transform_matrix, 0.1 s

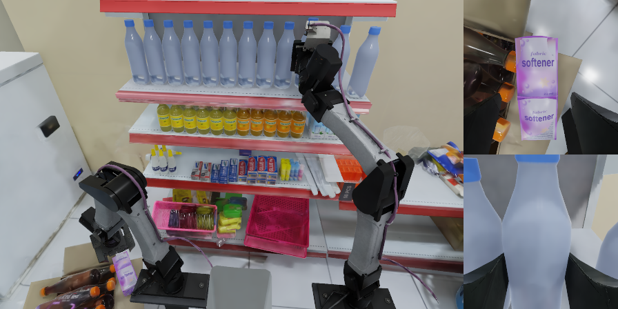R 480 -108 983, 94 -8 34, -10 -99 2, 53. L 136 528 346, 35 29 -89, 61 -79 -2, 75. Camera -376 61 1228, 79 7 -61, 8 -100 0
right matrix: -0.335 -0.098 0.937 0.480 0.056 -0.995 -0.084 -0.108 0.941 0.024 0.338 0.983; gripper: 0.053
left matrix: 0.710 0.611 0.351 0.136 0.537 -0.792 0.292 0.528 0.457 -0.019 -0.889 0.346; gripper: 0.075

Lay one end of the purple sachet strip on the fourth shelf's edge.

right gripper: 0.013
left matrix: 0.702 0.616 0.356 0.133 0.545 -0.787 0.289 0.525 0.459 -0.009 -0.889 0.319; gripper: 0.076
